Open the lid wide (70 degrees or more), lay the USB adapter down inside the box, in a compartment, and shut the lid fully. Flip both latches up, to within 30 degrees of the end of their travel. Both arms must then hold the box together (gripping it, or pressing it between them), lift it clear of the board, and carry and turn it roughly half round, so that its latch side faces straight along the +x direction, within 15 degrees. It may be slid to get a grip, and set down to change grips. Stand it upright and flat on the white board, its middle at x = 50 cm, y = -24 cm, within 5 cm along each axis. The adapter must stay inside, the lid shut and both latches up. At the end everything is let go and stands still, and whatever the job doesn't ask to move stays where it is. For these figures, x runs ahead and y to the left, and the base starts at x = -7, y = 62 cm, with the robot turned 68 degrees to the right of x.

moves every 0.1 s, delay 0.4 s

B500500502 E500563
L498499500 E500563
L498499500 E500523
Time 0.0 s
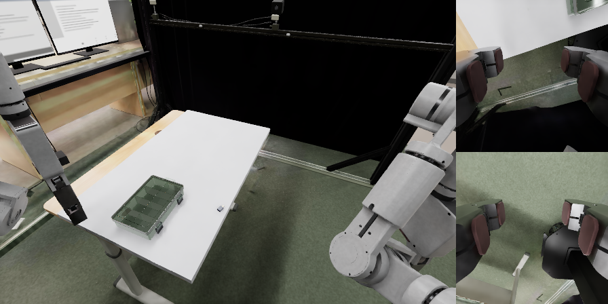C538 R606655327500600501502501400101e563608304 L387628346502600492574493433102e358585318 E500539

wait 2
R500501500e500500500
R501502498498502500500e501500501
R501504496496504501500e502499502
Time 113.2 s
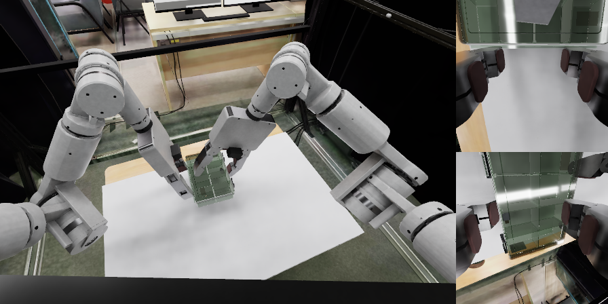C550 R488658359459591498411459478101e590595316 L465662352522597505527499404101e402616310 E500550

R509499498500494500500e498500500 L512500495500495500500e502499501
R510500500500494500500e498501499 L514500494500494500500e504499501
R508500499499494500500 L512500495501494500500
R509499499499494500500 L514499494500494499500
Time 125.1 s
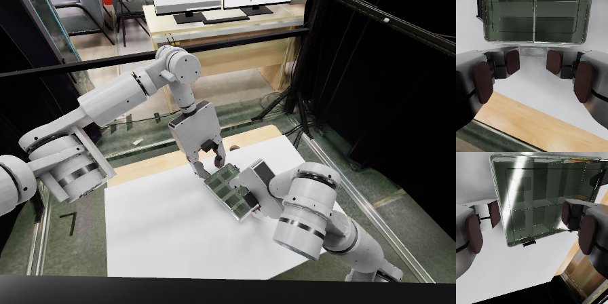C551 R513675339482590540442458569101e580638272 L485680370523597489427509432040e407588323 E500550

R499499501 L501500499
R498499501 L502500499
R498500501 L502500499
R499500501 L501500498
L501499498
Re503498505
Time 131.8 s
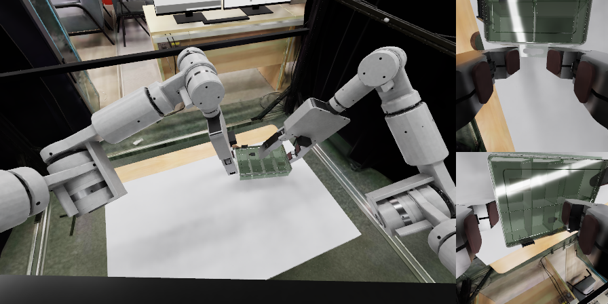C551 R544666378458590509409458492101e614611304 L503671372522597512514509401040e415594319 E500550

R506499512500493500500 L512500500500492499500
R503499507499496501500 L508500499500495499500
R503501506499497501500 L506502499500496500500
R503503507500495500500e490491506 L507503501500495500500
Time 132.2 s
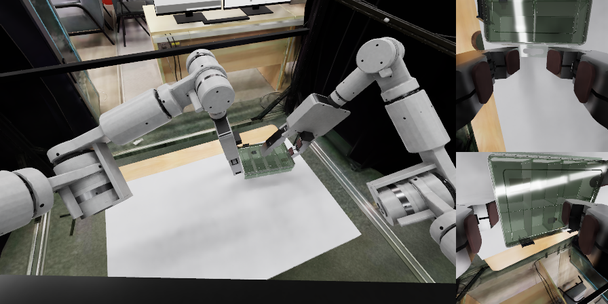C551 R546666381457590505411459483101e614605307 L507671372520597514524509403040e419593318 E500550

R503503507500495500500e489490507 L509503500500495500500
R501502505500496500500 L507503500500496500500
R501503503 L505504500
R499505501 L502506500
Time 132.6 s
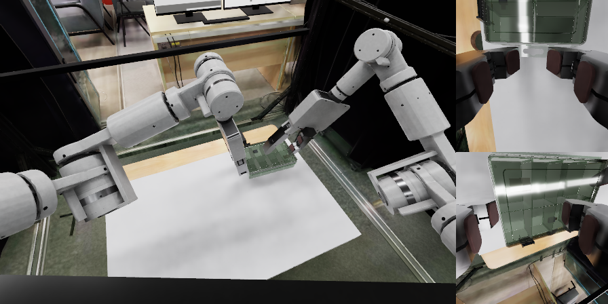C551 R549666385457590501412458476101e613599311 L510671372519597516532509406040e423593317 E500550

R499506500 L501506500
R499505500500499501500 L501505500
R499505500 L502504500500499500500
R500504500 L502504500
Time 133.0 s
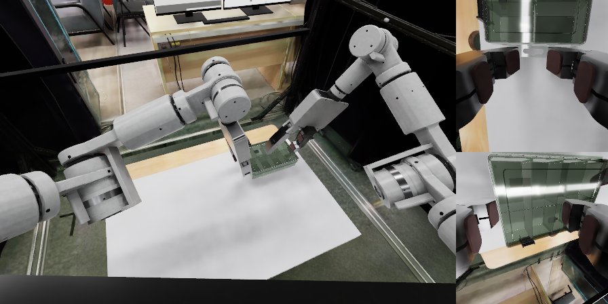C551 R550668387457590499413459472101e610597313 L512673372518597516536509407040e425593316 E500550

R499503500 L502504500
R499503500e494501501 L501503500
R499503499e494501500 L501503499
R497503499 L501503499
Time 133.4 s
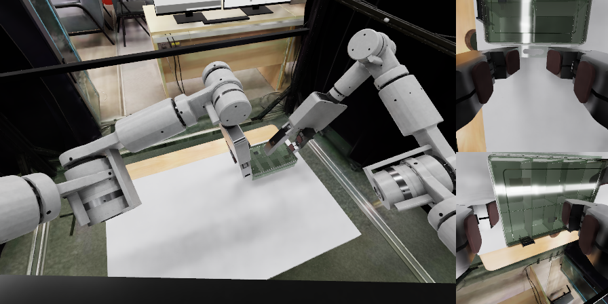C551 R550670387457590499414458471101e610597312 L512676372518597516536509407040e425594315 E500550

R499503499 L501502500
R499502499 L501502501
R498502500
R499501500 L501501500
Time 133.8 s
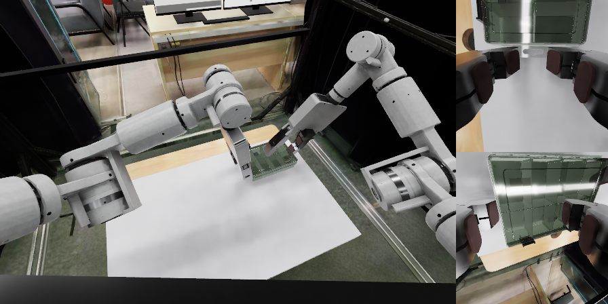C551 R550672387457590499414458471101e609599312 L512677372518597516536509407040e425595315 E500550

R499501499 L501502500
R499502499 L501502500
R499502500 L501502500
R499502500e495499501
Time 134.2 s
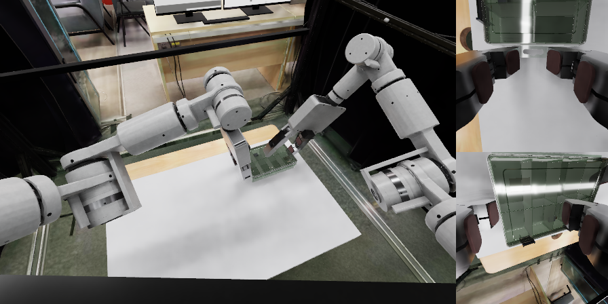C551 R550673388457590499414458471101e609599312 L512678372518597516536509407040e425596315 E500550

R499502499 L501502500
R497502499 L501502500
R498502500 L501502500
hold
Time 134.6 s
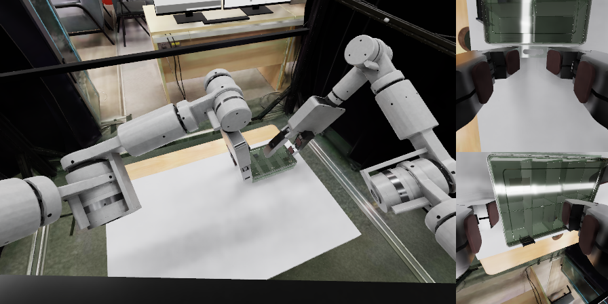C551 R550674387457590499414458471101e609600311 L512679372518597516536509407040e425596315 E500550

hold
hold
hold
hold
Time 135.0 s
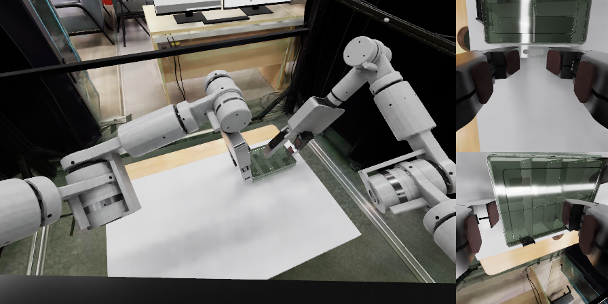C551 R550675388457590499414458471101e608600311 L512680372518597516536509407040e425596315 E500550

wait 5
R501499500 L500499500500499499538
R502499500 L499499500500499499538
R502500501 L499500500500500500513
R503500501 L499500499
R503499501
R503499502 L499500499
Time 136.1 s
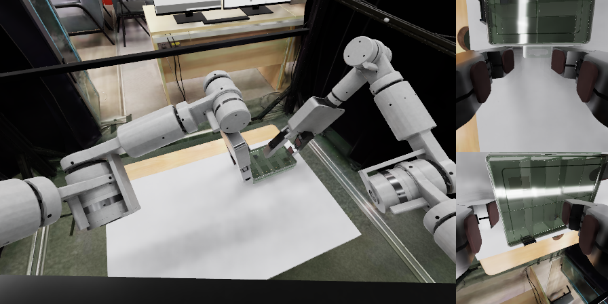C551 R550675388457590499414458471101e608600311 L512680372518597517537509407067e425597315 E500550

R505498503 L493498497
R506497503 L488496495
R507488501 L484488493
R507480499 L481480492
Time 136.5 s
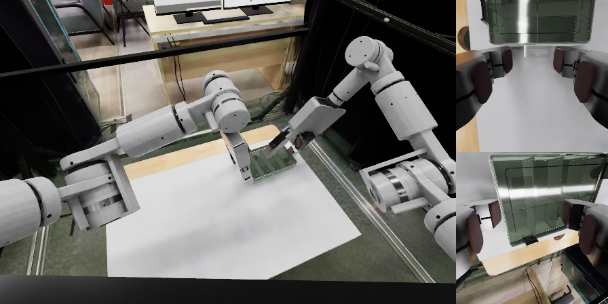C551 R551675388456590499414458471101e609600311 L512680372519597517537509408075e424597315 E500550

R506465494 L481466493
R505453490 L482455493
R503463493 L488464496
R502477497 L493478498
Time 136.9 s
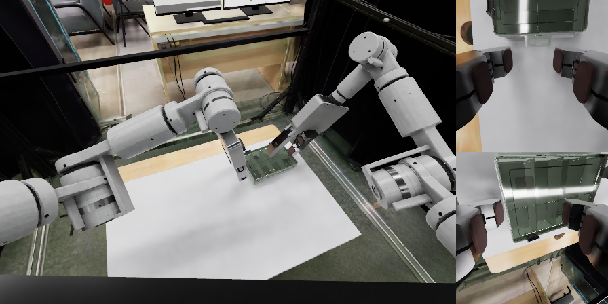C551 R553672388456590498414458471101e609597312 L508676369519597517536509407075e420599315 E500550

R501489498e491501501 L498489500
R501497500e493501501 L499498500
hold
hold
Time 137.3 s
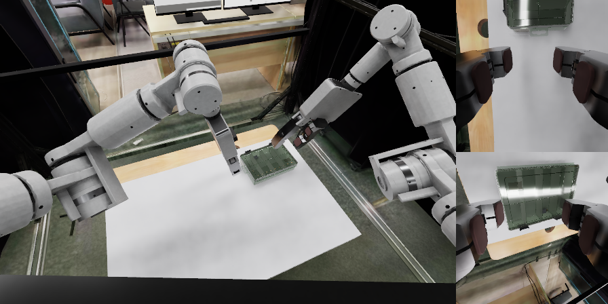C551 R555657385456590499414458471101e611594314 L501661367519597517536509407076e416596318 E500550

hold
hold
hold
hold
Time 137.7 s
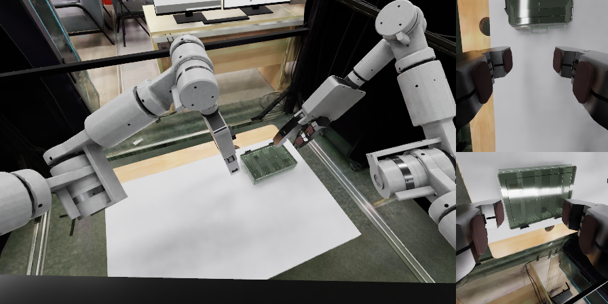C551 R556655385456590499414458472101e610594314 L500660367519597517536509407076e416595318 E500550

hold
hold
hold
hold
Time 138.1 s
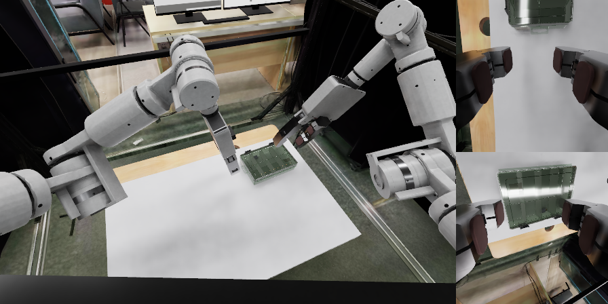C551 R556655385456590499414458472101e610594314 L500660367519597517537509407076e416595318 E500550

hold
hold
hold
hold
